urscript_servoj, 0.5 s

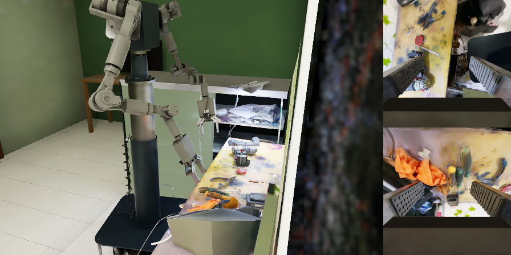R joints -104 78 65 -105 -6 56 -123, 386 -374 112, 50 -6 -87, 14 99 1, 81. L joints 65 100 -38 -78 -20 54 29, 378 49 155, 20 -45 -87, -97 6 -25, 80. Torso joints 309. Base. Camera 532 -1493 757, -16 93 -34, 99 17 0
servoj([-1.8089, 1.3594, 1.1317, -1.8267, -0.1029, 0.9709, -2.1405]) # right
rq_move(0) # right
servoj([1.1338, 1.7396, -0.6640, -1.3656, -0.3543, 0.9459, 0.4978]) # left
rq_move(2) # left
set_torso([0.309])
set_base([0.000, 0.000, 0.0000])

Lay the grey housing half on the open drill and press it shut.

set_base([0.024, -0.004, 0.0116])
